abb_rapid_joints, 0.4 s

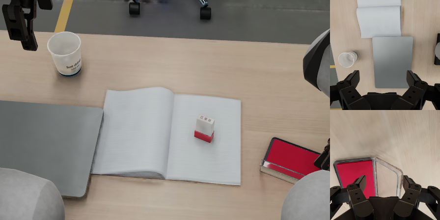R joints -28 -8 21 -170 37 145 25, 257 -254 64, -15 32 -94, -91 31 26, 67. L joints -1 -40 0 -153 0 113 46, 338 243 319, 2 0 -100, -100 2 -2, 85. Camera -228 -21 892, 59 6 -81, 10 -99 0
T_ROB_R: MoveAbsJ [-28.0,-8.3,20.8,-170.0,36.5,144.8,24.8], vmax, fine, tool0;
T_ROB_R: g_MoveTo 66.6;
T_ROB_L: MoveAbsJ [-1.1,-40.3,0.0,-152.6,-0.4,113.5,45.6], vmax, fine, tool0;
T_ROB_L: g_MoveTo 85.0;

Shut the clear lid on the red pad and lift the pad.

T_ROB_R: MoveAbsJ [-29.2,-6.4,20.2,-165.8,34.4,142.2,25.5], vmax, fine, tool0;
T_ROB_R: g_MoveTo 23.8;
